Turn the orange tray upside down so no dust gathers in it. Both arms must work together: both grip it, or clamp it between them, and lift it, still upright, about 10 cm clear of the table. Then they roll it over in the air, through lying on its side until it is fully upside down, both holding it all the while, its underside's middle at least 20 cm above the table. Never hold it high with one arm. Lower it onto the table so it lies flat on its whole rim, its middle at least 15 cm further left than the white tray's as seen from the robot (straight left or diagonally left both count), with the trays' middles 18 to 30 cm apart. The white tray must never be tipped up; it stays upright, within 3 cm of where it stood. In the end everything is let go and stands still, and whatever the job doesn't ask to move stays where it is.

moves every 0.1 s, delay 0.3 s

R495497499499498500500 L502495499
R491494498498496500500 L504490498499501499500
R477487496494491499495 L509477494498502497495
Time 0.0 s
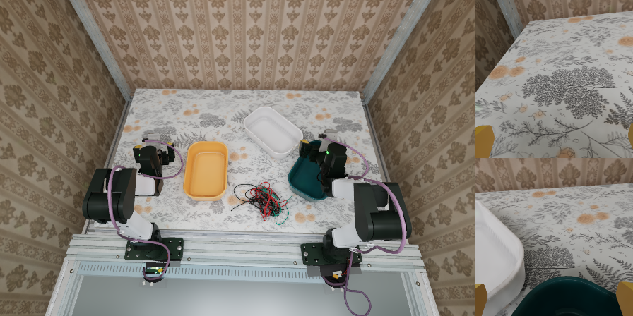C560 R574713389496536593600508501094 L414721391477536590597516519095

R464475495493486498495 L514463492498504495495
R449464494491481498495 L521454490496505492495
R442465491488477497495 L526455489493507490495
R433477484481473496495 L532466484488508488495
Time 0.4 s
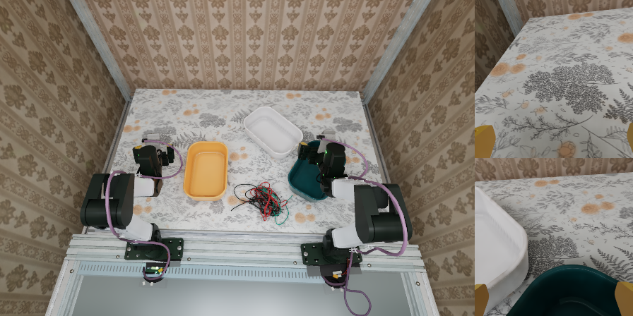C560 R571714388493542591600508504091 L414718389477538590597516518092

R428487478477470494495 L535477478485509487495
R424495474475468494495 L537489474482509487495
R423503473473468493495 L536494472482509487495
R425514472472467492495 L536500472483508487495
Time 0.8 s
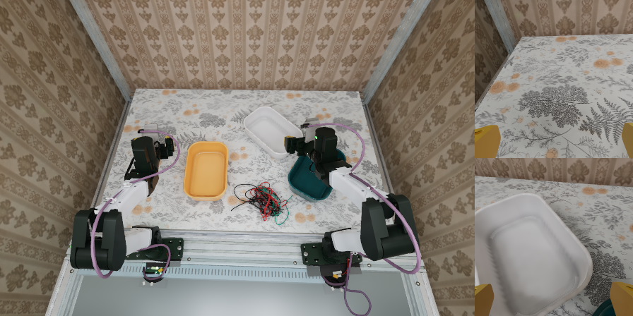C560 R552701388473549583596508527084 L421701386486539591599508512085

R426516471472467492495 L535503472484507487495
R426515470473467493495 L535507473484506488495
R426514469474466493495 L535507474485505488495
R434513469476469494495 L532505477488504489495
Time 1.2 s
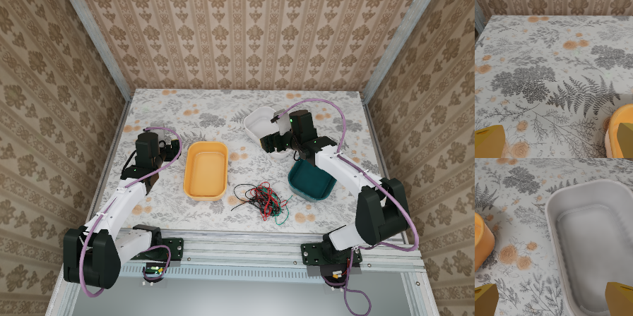C560 R526699385452566557583513555077 L432699379499554584600499502078

R443514469478471495495 L528504480490503490495
R464511472482479496495 L520500486493502492495
R478508476485484497495 L514496491496501493495
R492504480489490497495 L509492496498500495495
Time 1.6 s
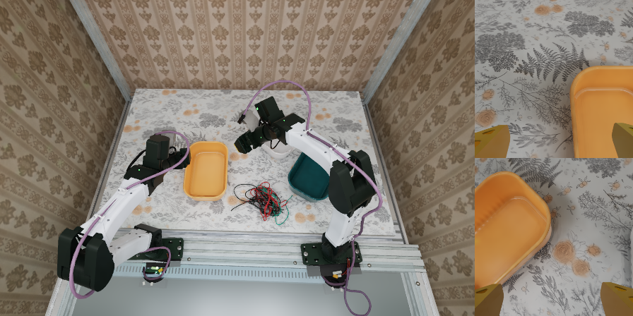C560 R500702382443578525563523574070 L442705372509567574599490496071

R497501485493494498495 L507490498500500496495
R499501487495495499495 L505489500501500497495
R498501489496496500495 L505488500501501497495
R498500491496496500495 L504488501501501498495
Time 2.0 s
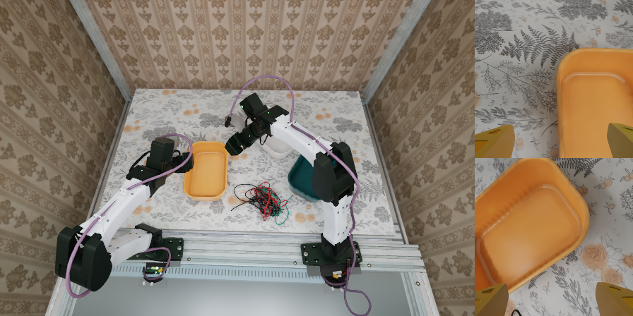C560 R493705378443581508553530579063 L446707368512571570599486496064

R498500492497497500495 L504488501501501498495
R498500493497497500495 L504489501502501498495
R498500496498498500495 L503494500501500498495
R498500498499499500495 L502497499500500499495
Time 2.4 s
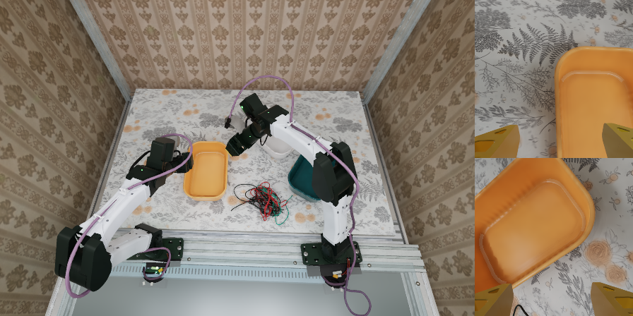C560 R493705377443582505552531579055 L446706368513571569599485496057

R499500500500500500495 L501497499501500500495
R500501500500500500495 L500497500501500500495
R500500500500500500495 L499498500501500500495
R500500501500500500495 L499500501500500500495
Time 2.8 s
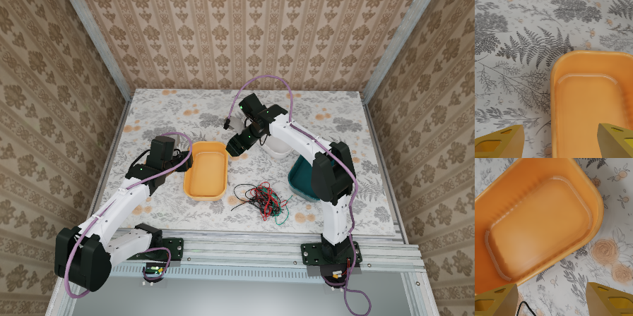C560 R492705375443582503550533580048 L447705368514570570599484496051

L499501501500500500495
hold
hold
hold
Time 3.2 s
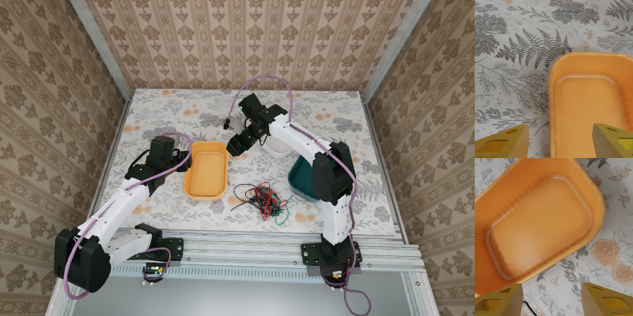C560 R492705375443582502550533580041 L447704368515570570599483496044

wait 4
L500508497
L500515493
L500531489500499500500
L500545487500497500500
L504547492
L505542499504497500500
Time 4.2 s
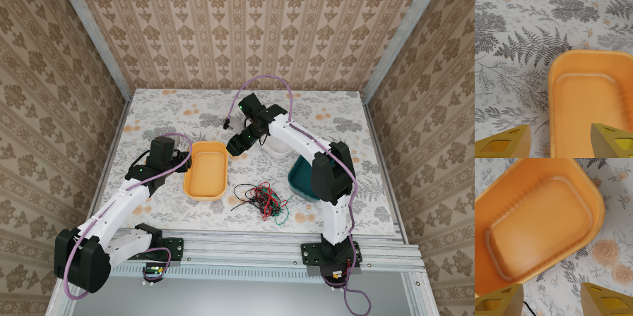C560 R492705375443582502550533580041 L447706367515570569599483495042

L503532506506496500500
L501528507505496500500
L500517508506496500500
L499511507505496500500
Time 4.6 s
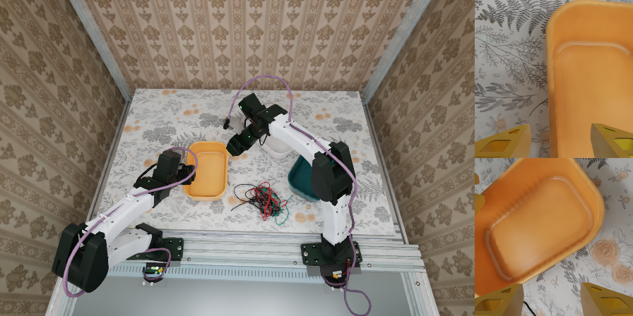C560 R492705375443582502550533580041 L449721362516573566598483494042

L498507505505496500486
L496506502503496501486
L495508500502496502493
L495508499501497502500
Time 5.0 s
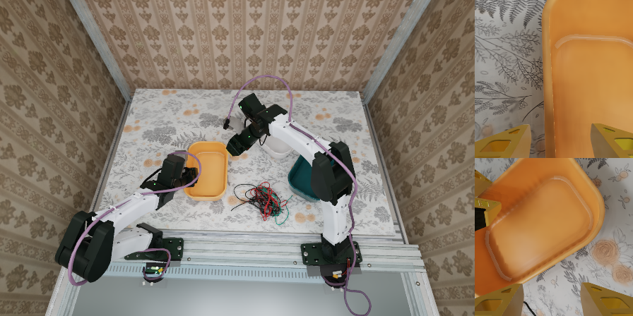C560 R492705375443582502550533580041 L450726364517571568598482494039

L494509498500497502500
L494510497500497502500
L495508498499497502472
L497504499500498501472
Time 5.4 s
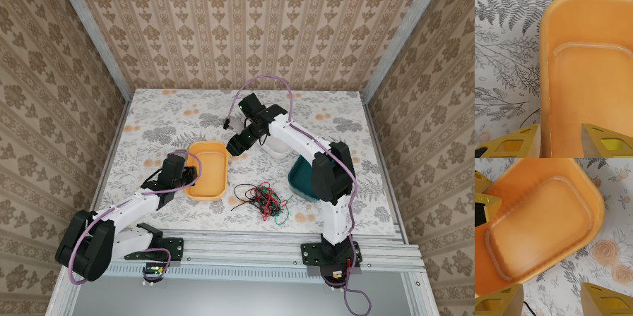C560 R492705375443582502550533580041 L451726365517569570598481495028

L499500501501499501490
hold
hold
hold
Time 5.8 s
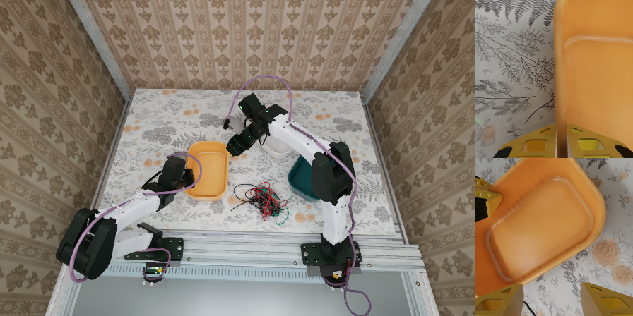C560 R492705375443582502550533580041 L449728364514570570599483497005

L499500500500502500496
L499500500500505500496
L500499500500513500496
L503499499500520500496
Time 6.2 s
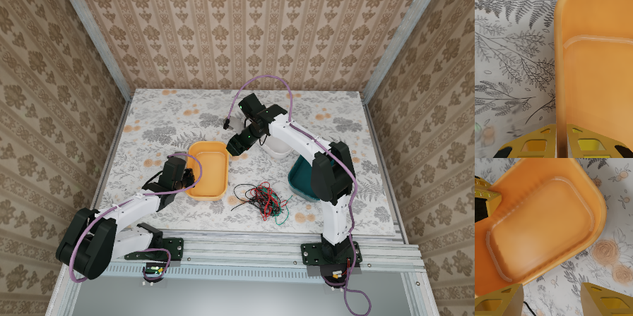C560 R492705375443582502550533580041 L449728364514570570599483497005

L506498497500528501496
L512497495500535500496
L516497493500538500496
L519496492500538500496
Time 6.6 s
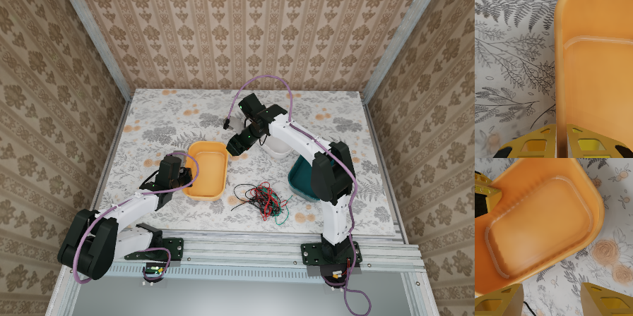C560 R492705375443582502550533580041 L448728365518570569598483491005

L520496492499533500496
L518496492499527500496
L514496492498519499496
L511497492498514499496
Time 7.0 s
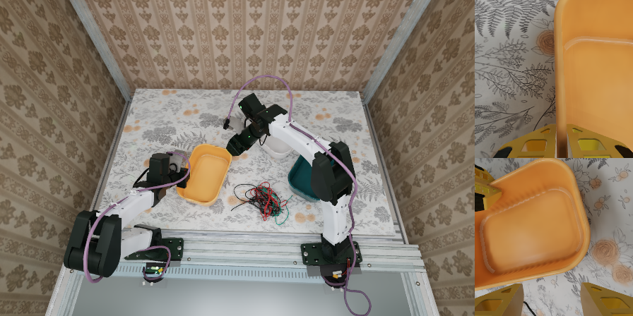C560 R492705375443582502550533580041 L448728365535569563593485466005

L509497493497510499496
L507498494497508499496
L506498494496507499496
L505498495497506498496
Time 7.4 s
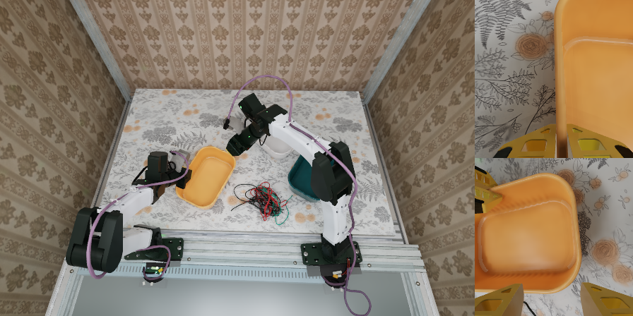C560 R492705375443582502550533580041 L451728365542568559588486454005

L504498496497504498496
L504498498498502498496
L503498499
L502498501
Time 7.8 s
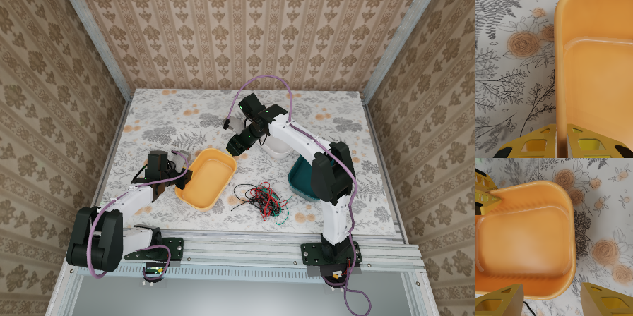C560 R492705375443582502550533580041 L452728363545570555585486449005

L501498501
L501498502
L501498502
L501498502
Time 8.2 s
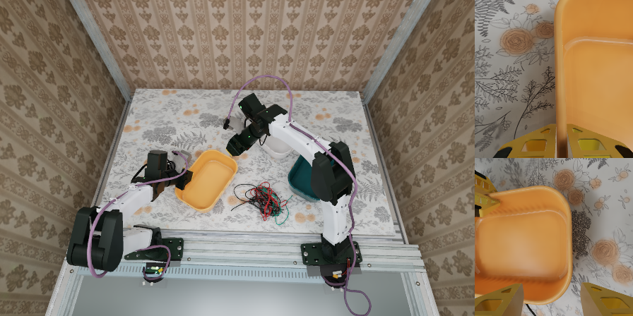C560 R492705375443582502550533580041 L452728363547571553584484448005

L500498502
L499498502
L499498502
L500498502
L500498502
L500498502
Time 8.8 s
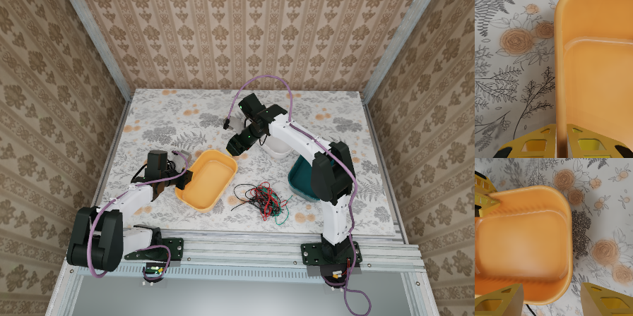C560 R492705375443582502550533580041 L452728363547571553584484448005

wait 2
R494505504501500497500
R487510508502499495500
R478523513504497487500
R473536515506496480500
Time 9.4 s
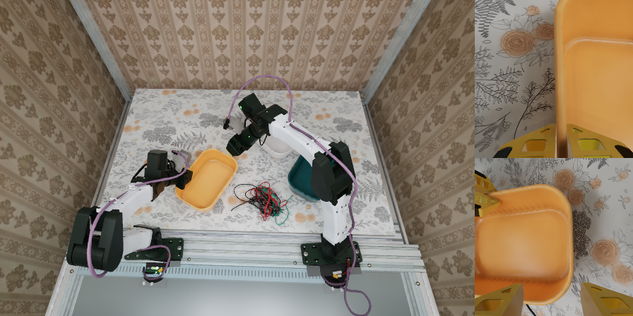C560 R492705375443582502550533580041 L452727363547570553584483448005

R480546509506497479500
R491551502505498480500
R504544499503500485500
R506536502503501490500
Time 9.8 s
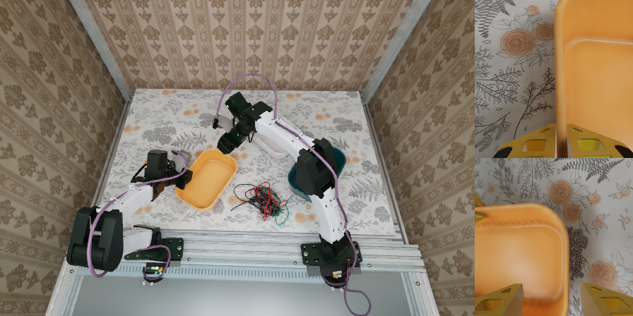C560 R482711380449586503549526583041 L452727363547570553584483448005

R505526503504502494495
R503522503504501496495
R501516504504501498495
R499510504504501499495
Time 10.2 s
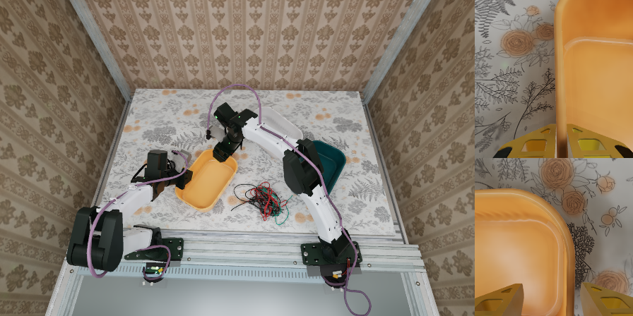C560 R481723379460592501550520584040 L452727363547570553584483448005

R499508504504501499495
R500507503503501498495
R500507503503501498495
R500507503503501498495
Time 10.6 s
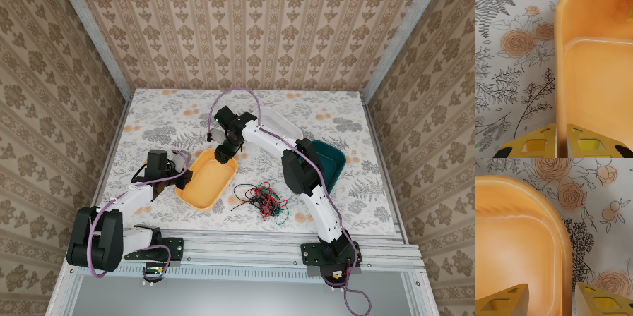C560 R481726379462592502550520584032 L452727363547570554584483448005

R500507502503501498495
R501505501502501499495
R500502501
R500499502
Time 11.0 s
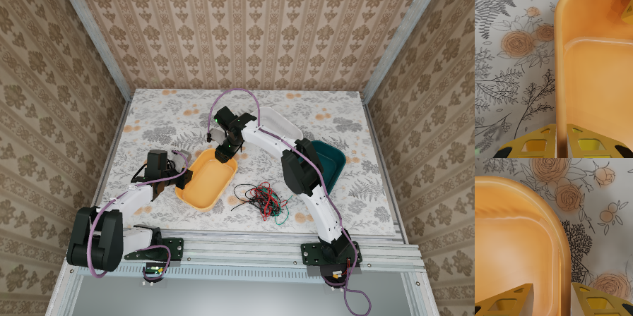C560 R481727379462593503551518584025 L452727363547570554584483448005

R499497502
R500497501
R500497500
R500497500499500500495
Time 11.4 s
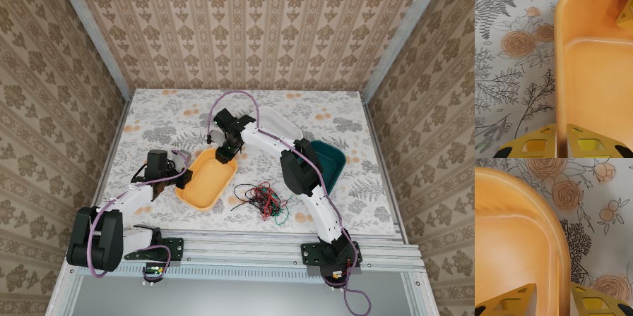C560 R481729379463593505551516585022 L452727363547570554584484448005

R500497500499500500495
R500497500500500500495
R500497500499500500495
R500497500499500500495
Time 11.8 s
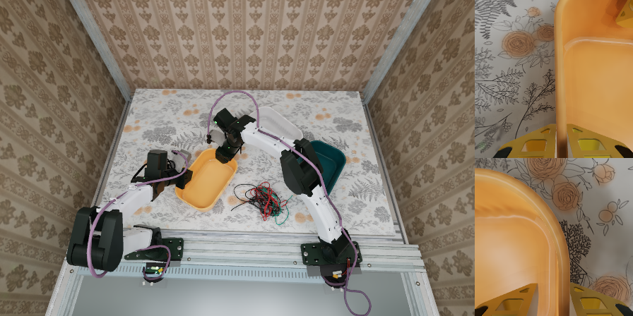C560 R481729379463593505551516585018 L452727363547570554584484449005

R499497499499500501495
R499498498499500501495
R498499496498499501495 L500502498
R498499495498499501495 L499502498
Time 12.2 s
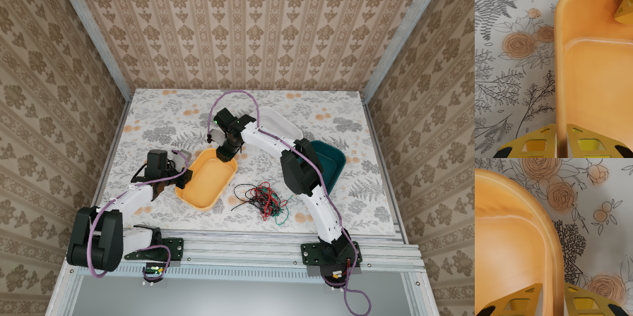C560 R482728380464593506552514584011 L452727363547570554584484448005

R497499495498499501495 L499502498
R497499496499499501495 L499502498
R496499496 L500502498
R496499496499499501508 L500502498
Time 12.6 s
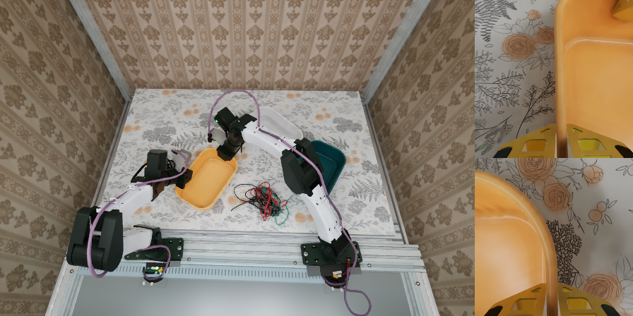C560 R482728381464593507552514584005 L452727364547570554584484448005

R497492496 L500495498
R497485496499500501500 L500488498500501500496
R500468497499502501500 L501471499499503500496
R503455496499503501500 L503457500498504500496
R508443496499504501500 L507445502498506500496
R513437494498505500500 L511441502498507499496
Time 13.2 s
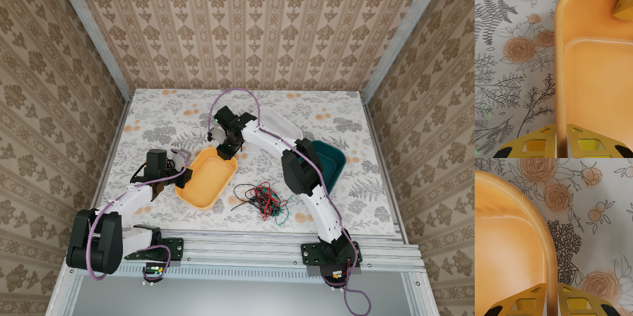C560 R482726381464593506552514584006 L452724364547569555584484448005

R516445491498505500500 L512450500498506498496
R516456489497504499500 L512462498497506497496
R514478486495502497500 L511482493496505497496
R511486488496501497500 L509492494496504498496
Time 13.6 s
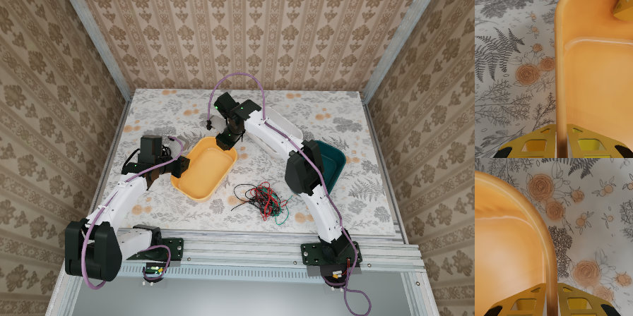C560 R483709384462592510555514582006 L452707367547569555583487446005

R508495490496500498500 L506499495497503499496
R505499491497500498500 L504503495496502499496
R503499493 L503503496497501499496
R503499494 L503503496497501500496
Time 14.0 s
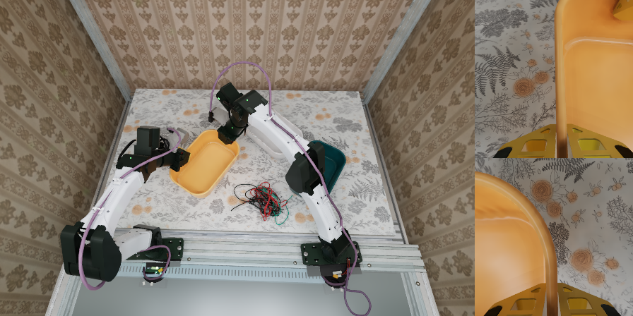C560 R485701382463592510557514581006 L454699367550568553581486443005

R502499495 L503502497
R501498496 L502502498
R500498498
R500497499
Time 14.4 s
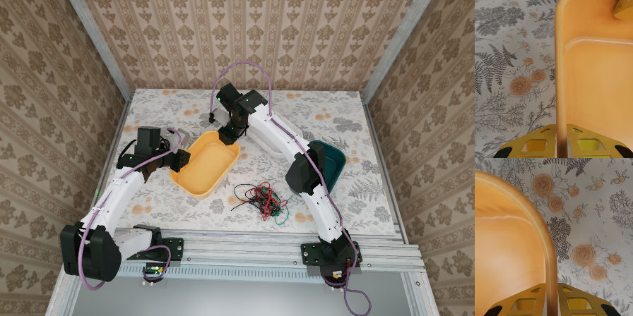C560 R486701381464593509558515580006 L455700366550569552580485442005

R499497500
R499497500
R499497500
R499497500
R503490501503501500500 L503495503501501499496
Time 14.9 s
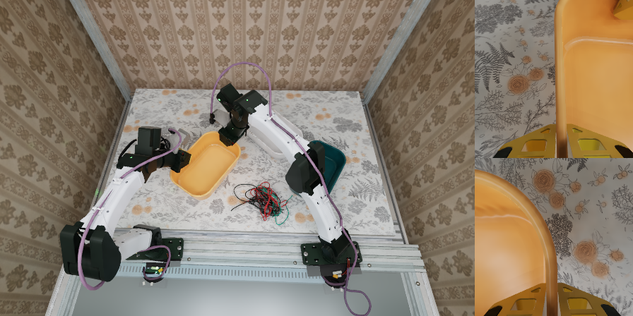C560 R486701381465593507558516580006 L455700366551570551580484442005

R508483501504503500500 L506489505503503498496
R515462505511506501500 L512470513510506499496
R521442509518509502508 L516452520517509500496
R521430514523510504500 L516440526525510503496
R517430517525509506500 L512437529529509506496
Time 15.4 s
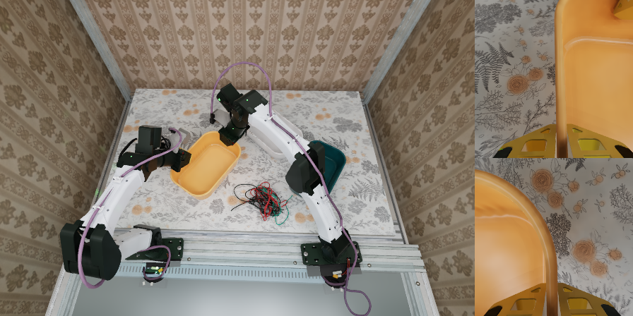C560 R487700381465593509559514579006 L456699366551570550580484442005

R510440520525506507500 L506443529530506509496
R505447525527505509500 L501446532531504512496
R501451529527504509500 L498447533533502514496
R499451532528503510500 L497446534535501516496
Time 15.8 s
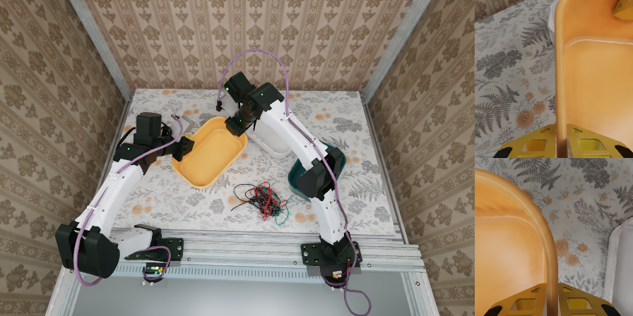C560 R494681383465589530566501575006 L461682371556560557573497432005

R497451535529502510500 L496444535537499517496
R497450537530502510500 L496444535538499517496
R496449538531502510500 L496442535539499517496
R496447538531502511500 L496441535539499517496
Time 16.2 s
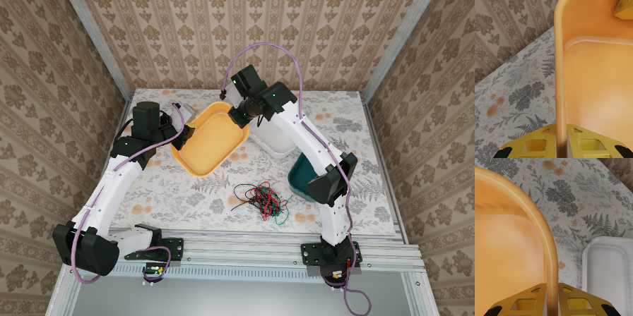C560 R496669388461578549569490571006 L463669378553550568569520431005

R497446538531503511500 L498440533539500517496
R497445538531503511500 L498439532539500517496
R497445537532503511500 L499440529540500517496
R498445535532503511500 L500440527540500517496
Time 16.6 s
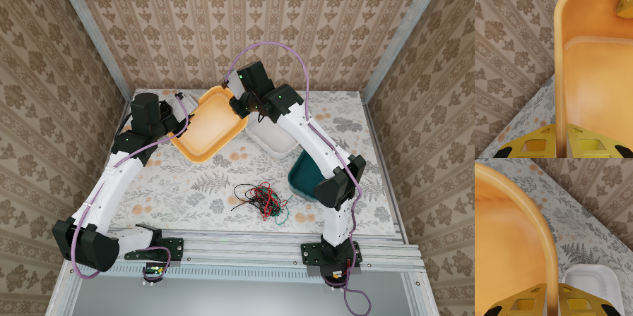C560 R496660395458563565572480567006 L462658386548537580564547440005

R498445533532504512500 L501441524540500517496
R499443532532504512500 L502440522540500517496
R500441530533504512500 L503440519541500516496
R500440528533503513500 L504440516541501516496
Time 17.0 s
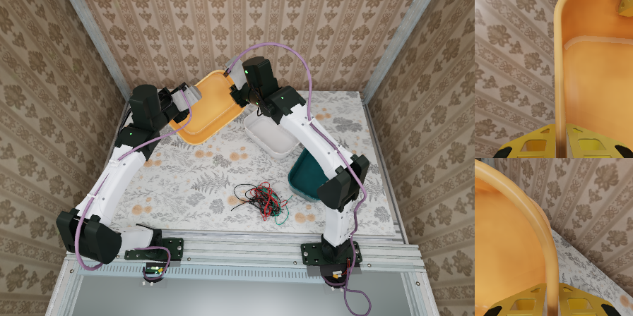C560 R496651404456545578575472559006 L462647395544519588556570456005

R500441525533503513500 L504442513541501516496
R501442523533503513500 L505444510540501516496
R501445521533503513500 L506448507539500516496
R501449520533503514500 L506453506538499516496
